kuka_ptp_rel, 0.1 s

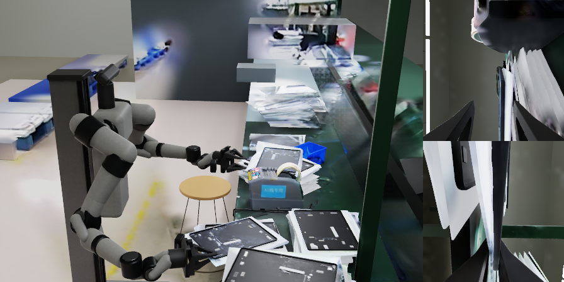R joints 30 22 51 -107 -52 -57 -6, 430 -416 33, 97 25 -4, 4 0 100, 8. L joints 17 48 -4 -134 -55 -5 -3, 535 134 107, 87 -49 2, 1 -1 -100, 39. Torso joints 473. Base. Camera 471 -1674 861, -3 94 -34, 100 4 0

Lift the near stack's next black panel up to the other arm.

R: PTP_REL {A1 0.34, A2 0.28, A3 1.27, A4 -1.27, A5 3.26, A6 0.00, A7 -2.25}
R: GRIP(0.0)
L: PTP_REL {A1 0.89, A2 0.86, A3 0.81, A4 -1.51, A5 0.81, A6 0.00, A7 -0.13}
L: GRIP(39.6)
